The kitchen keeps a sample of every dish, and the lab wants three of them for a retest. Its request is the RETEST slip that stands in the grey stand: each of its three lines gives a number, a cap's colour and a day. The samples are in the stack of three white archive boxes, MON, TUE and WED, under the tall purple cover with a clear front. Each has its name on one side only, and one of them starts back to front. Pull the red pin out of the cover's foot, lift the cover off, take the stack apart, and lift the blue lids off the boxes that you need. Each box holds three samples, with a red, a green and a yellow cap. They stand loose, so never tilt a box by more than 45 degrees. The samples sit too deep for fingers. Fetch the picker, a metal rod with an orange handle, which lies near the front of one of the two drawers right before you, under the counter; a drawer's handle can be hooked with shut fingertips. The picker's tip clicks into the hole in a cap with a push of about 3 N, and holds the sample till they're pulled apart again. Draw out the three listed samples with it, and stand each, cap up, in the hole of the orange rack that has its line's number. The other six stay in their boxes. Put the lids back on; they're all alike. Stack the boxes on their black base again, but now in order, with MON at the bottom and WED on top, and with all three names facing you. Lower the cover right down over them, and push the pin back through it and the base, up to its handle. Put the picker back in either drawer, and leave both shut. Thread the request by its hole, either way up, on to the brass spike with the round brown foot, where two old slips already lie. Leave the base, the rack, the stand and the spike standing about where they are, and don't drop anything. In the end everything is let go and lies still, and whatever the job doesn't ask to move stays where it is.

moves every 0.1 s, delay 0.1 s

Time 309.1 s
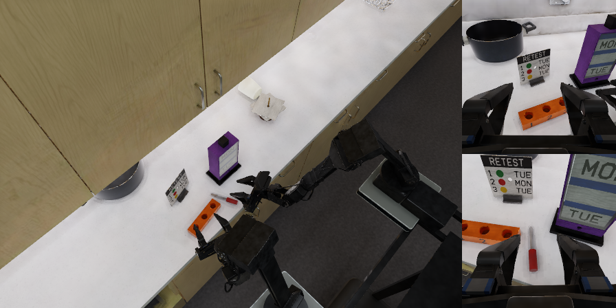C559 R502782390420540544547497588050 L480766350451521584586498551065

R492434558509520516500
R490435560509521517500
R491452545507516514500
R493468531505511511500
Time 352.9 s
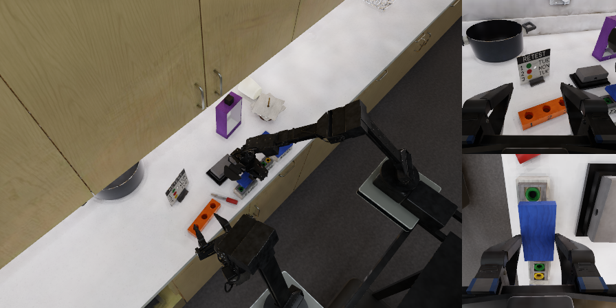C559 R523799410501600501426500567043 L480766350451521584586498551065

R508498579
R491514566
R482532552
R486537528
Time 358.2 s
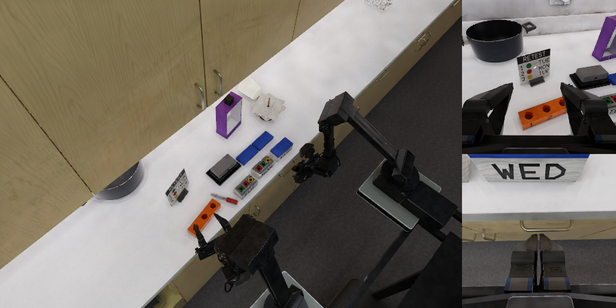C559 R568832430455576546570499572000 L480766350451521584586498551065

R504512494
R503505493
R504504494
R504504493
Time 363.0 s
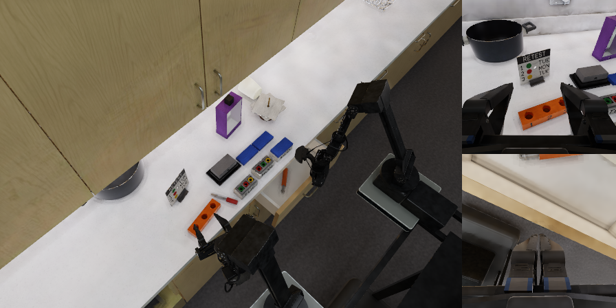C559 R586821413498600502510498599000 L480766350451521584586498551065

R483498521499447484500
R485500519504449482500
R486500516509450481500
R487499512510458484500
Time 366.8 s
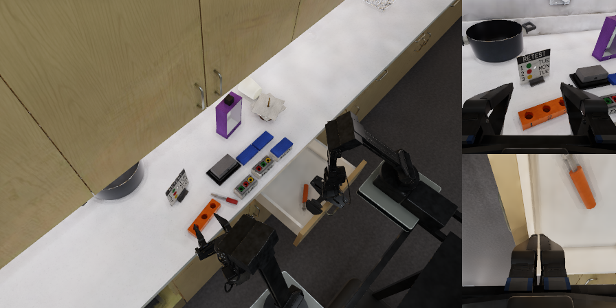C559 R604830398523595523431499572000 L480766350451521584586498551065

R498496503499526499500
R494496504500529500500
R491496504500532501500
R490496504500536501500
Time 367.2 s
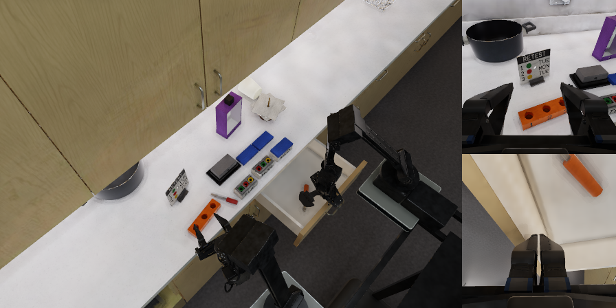C559 R603829399530594514455501589000 L480766350451521584586498551065

R488495505500540501500
R487495506501548501538
R485495506501554501538
R484496506500557500527
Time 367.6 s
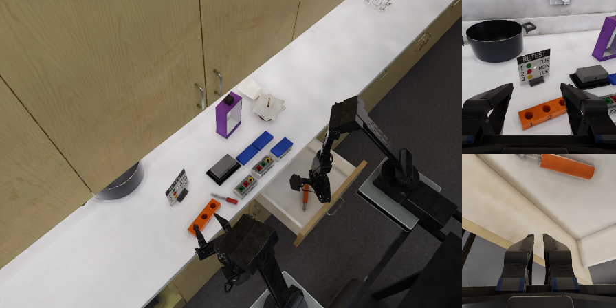C559 R598829400533594498508500600029 L480766350451521584586498551065

R484497506500557501508
R484497507500557501500
R485498507500557501500
R484498507500557501500
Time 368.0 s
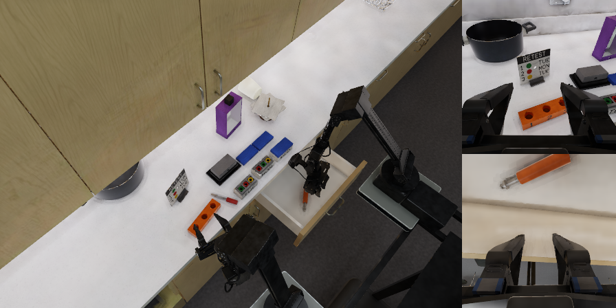C559 R593829401525594477569499572036 L480766350451521584586498551065

R484498507501558501500
R485498508501557501500
R486498508501555500500
R491498507500544500500
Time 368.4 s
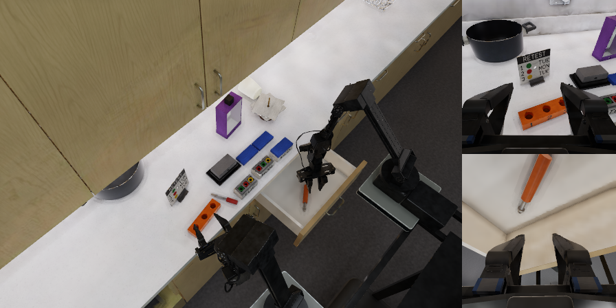C559 R587829404505594468599499511036 L480766350451521584586498551065

R494498505500533500500
R498498503500519500500
R501498501500509500500
R503498501
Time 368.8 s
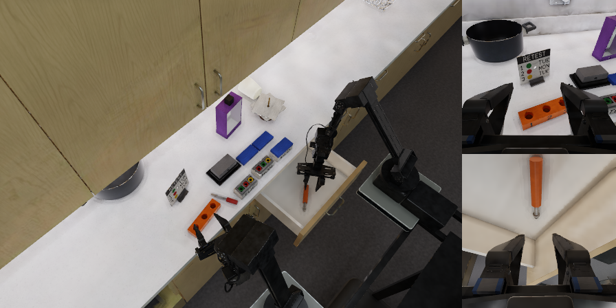C559 R584829405495594467599499483036 L480766350451521584586498551065

R504498501
R505498501
R505498500
R503498501
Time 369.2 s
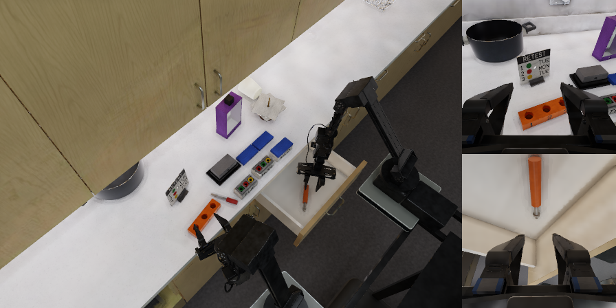C559 R585829405495594467598499483036 L480766350451521584586498551065

R501498501
hold
hold
hold
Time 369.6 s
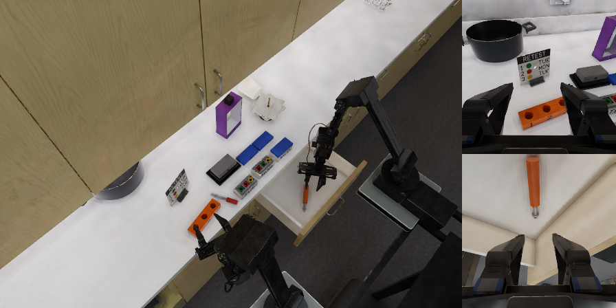C559 R585828405495594468598499482036 L480766350451521584586498551065

hold
R499507501500500501500
R498515503501500503500
R499528504501501504500
R498536506501502505500
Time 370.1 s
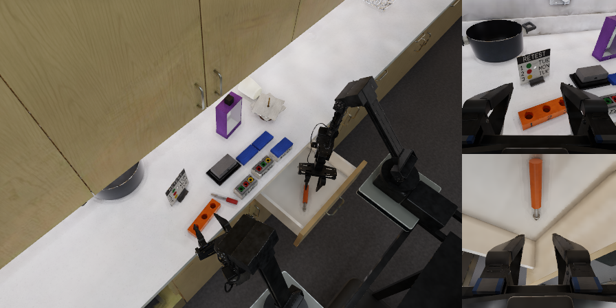C559 R585832406492595468599504485036 L480766350451521584586498551065

R498539507501504505500
R497540507500504505500
R498537505500504503500
R498534503500503502500
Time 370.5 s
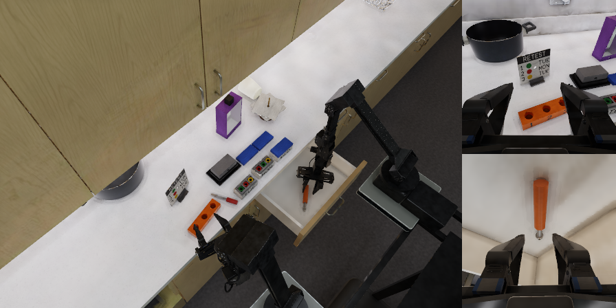C559 R584844408485594470598510484036 L480766350451521584586498551065

R499529501
R499525499
R500516499
R500509499
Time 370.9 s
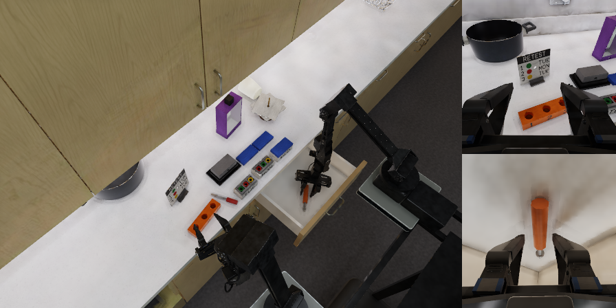C559 R584852409484594471598511483036 L480766350451521584586498551065

R500505499
R501504498
R501504498
R501503497
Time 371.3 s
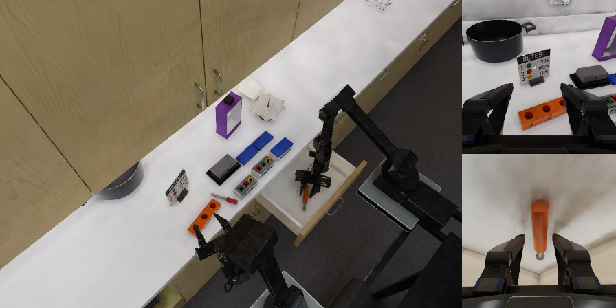C559 R584853409484594471598511482036 L480766350451521584586498551065

R500502499
hold
hold
hold
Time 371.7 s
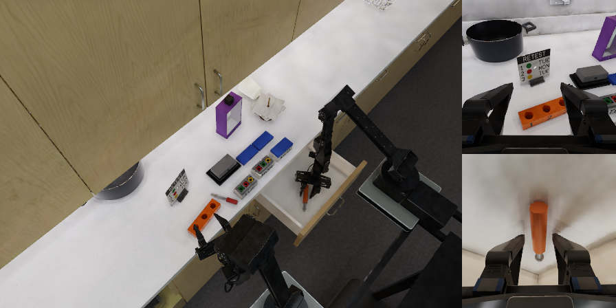C559 R584853409484594470598511483036 L480766350451521584586498551065

hold
R500502498
R500503496
R499502496
R499501498
R499500498500499501472
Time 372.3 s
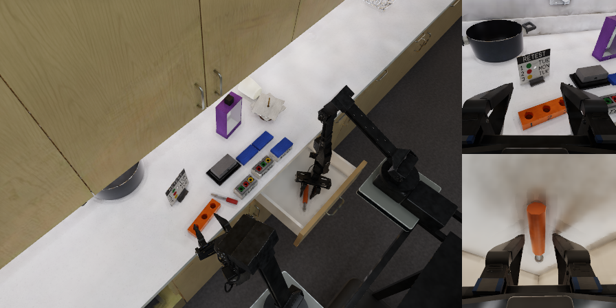C559 R584854408484594470598511481036 L480766350451521584586498551065

R499500498500498500472
R500500498500499500483
R500500498500499500491
R500500498500499500491
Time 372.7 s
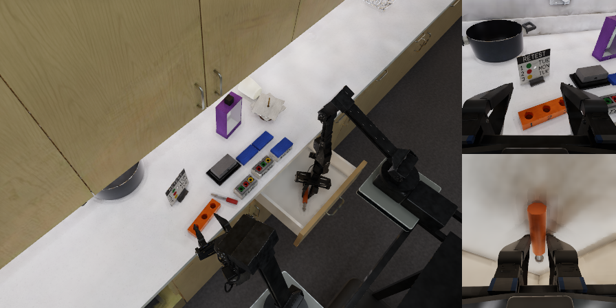C559 R584854408483594470598512481019 L480766350451521584586498551065

R499500499500499500491
hold
hold
hold
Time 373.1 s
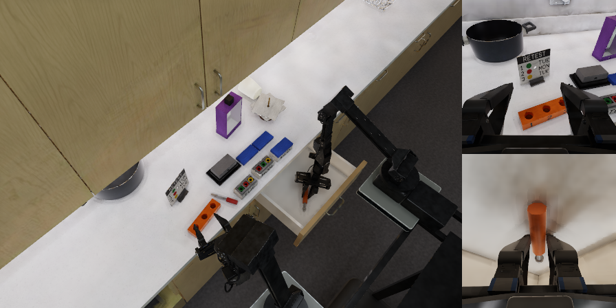C559 R584854408484594470598512483019 L480766350451521584586498551065

hold
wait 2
R501490500
R500480501
R499463502
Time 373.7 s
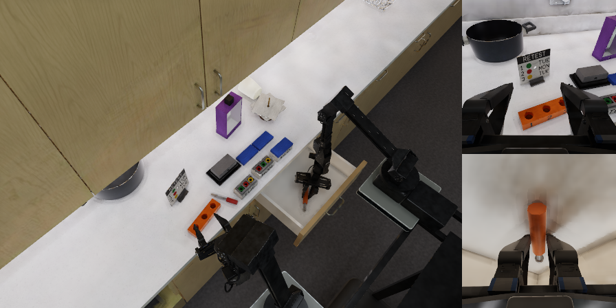C559 R584852407484594470598511482019 L480766350451521584586498551065

R498452502
R497446503
R499446502
R495447501505491501490
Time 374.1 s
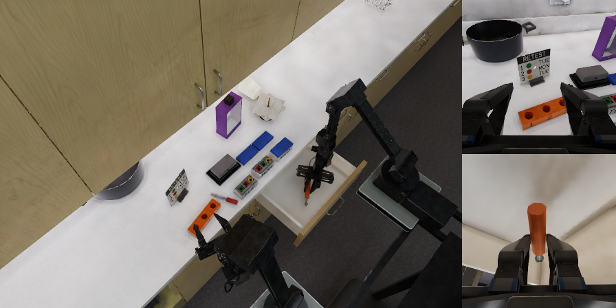C559 R583835408484594470597511480019 L480766350451521584586498551065

R490448500510483502490
R478456498520468505490
R470464497527457507490
R463467498531454508490
